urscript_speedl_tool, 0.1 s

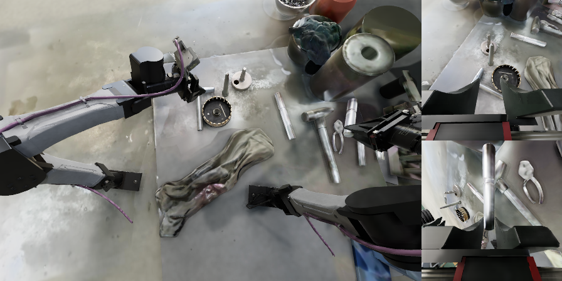R 437 487 135, -17 77 61, 61 57 -56, 25. L -61 486 307, 78 42 46, 52 -3 -85, 51. Camera 654, -4 98 21, 100 4 0

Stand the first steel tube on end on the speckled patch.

speedl(in_tool([-0.044, -0.123, 0.034, 0.13, -0.25, 0.48]), a=5) # right
rq_move(255) # right
speedl(in_tool([0.000, 0.000, 0.000, 0.00, 0.00, 0.00]), a=5) # left
rq_move(107) # left
